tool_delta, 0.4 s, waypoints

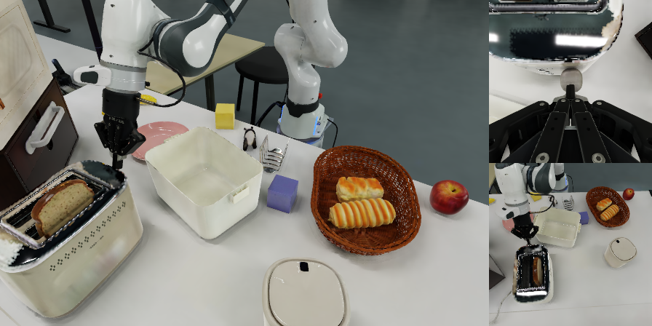R -282 478 561, -19 92 -34, -87 0 49, 0. Camera 626, 0 65 76, 100 0 0

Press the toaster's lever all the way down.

R487502534500501500499
